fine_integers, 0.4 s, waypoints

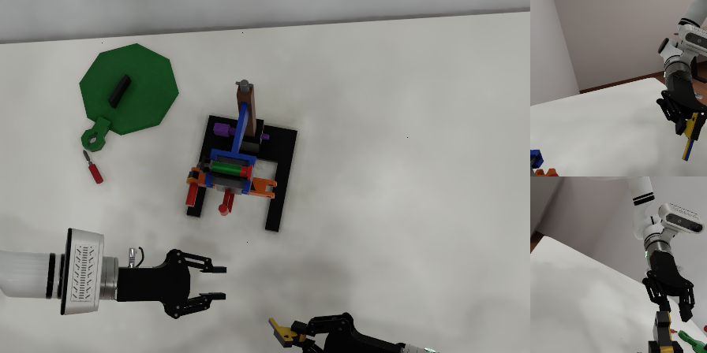R 164 -53 124, 38 90 -19, 82 -23 53, 12. L 242 53 133, -2 -93 -38, -96 12 -24, 29. Camera 111 -3 1038, 29 -3 -96, -9 -100 0
16395,-5327,12428,-14012,-16560,-17056,1192,24161,5336,13347,12948,-17224,11368,2889

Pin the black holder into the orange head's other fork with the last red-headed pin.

16518,-5407,12590,-14059,-16511,-17100,0,24329,5402,13150,17799,-9546,6281,3080
